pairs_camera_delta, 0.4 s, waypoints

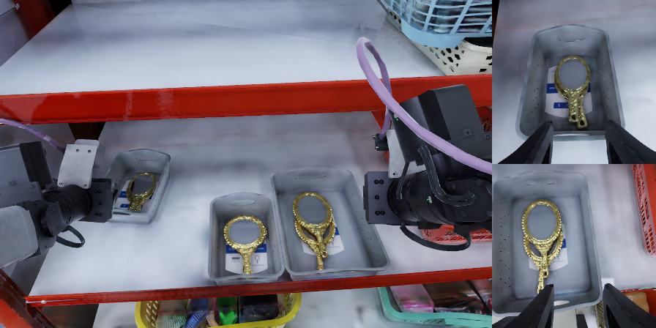R 205 54 485, 4 14 99, 100 1 -4, 34. L -263 47 603, 10 -15 98, 99 6 -10, 36. Camera 567, -2 -75 -66

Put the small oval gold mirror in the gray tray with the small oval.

R: rotation rx=-0.1 ry=-0.1 rz=+0.0 grip=+1 | L: position x=-3 y=+44 z=-84 rotation rx=-12.9 ry=-1.4 rz=-0.4 grip=-1
